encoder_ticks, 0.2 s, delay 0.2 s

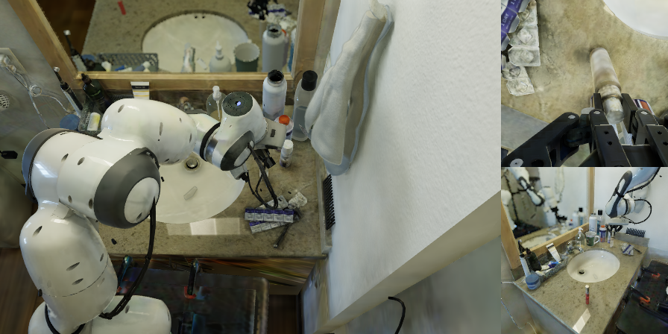R joints 4 21 -30 -130 10 161 23, 516 -286 121, 13 -19 -97, 83 55 0, 22. Camera -65 -288 1186, 46 4 -89, 7 -100 -1
2092,2289,1705,566,2164,3880,2304,22

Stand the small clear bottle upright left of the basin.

2132,2230,1656,566,2106,3825,2341,0
